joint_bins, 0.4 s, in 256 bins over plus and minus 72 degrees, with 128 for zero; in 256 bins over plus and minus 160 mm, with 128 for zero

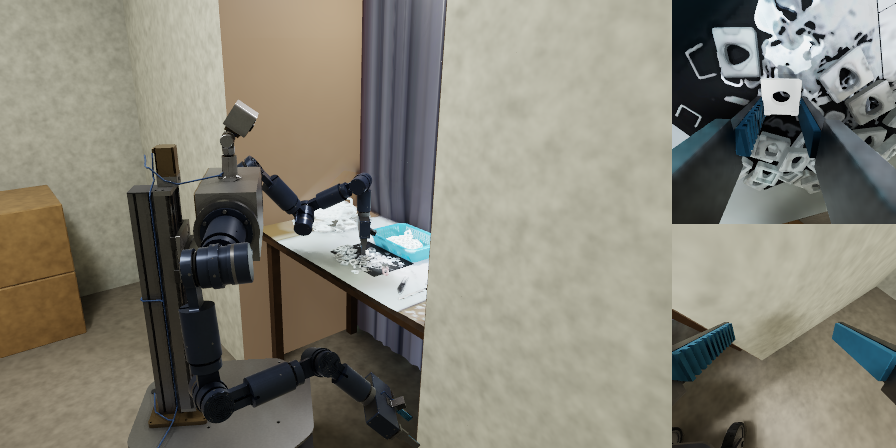R joints 95 -80 64 93 -14 -54 -144, 538 -429 -113, 71 -4 -70, -5 -100 0, 92. L joints -128 -74 112 -89 -29 118 -19, 546 469 16, 1 -1 -100, -9 -100 1, 29. Torso joints 454. Base. Camera 235 -1468 851, 9 93 -34, 99 -10 0

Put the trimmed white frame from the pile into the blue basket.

128 128 128 128 128 128 128 254 117 127 128 129 124 138 126 0 128 128 128 128
